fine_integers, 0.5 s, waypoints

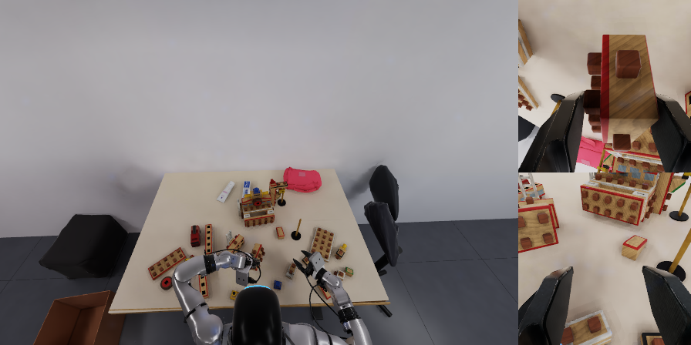R 291 -178 130, 72 65 -26, 67 -74 0, 50. L 278 16 98, 32 -35 -88, 31 92 -25, 43. Camera -61 -8 1004, 70 1 -72, 2 -100 1
29136,-17830,13033,-20482,-7857,-15690,4977,27847,1600,9759,3681,27008,-4388,4276

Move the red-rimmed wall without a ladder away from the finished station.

29120,-17813,13013,-20483,-7854,-15714,5138,27012,1929,7659,7422,25409,-2147,0
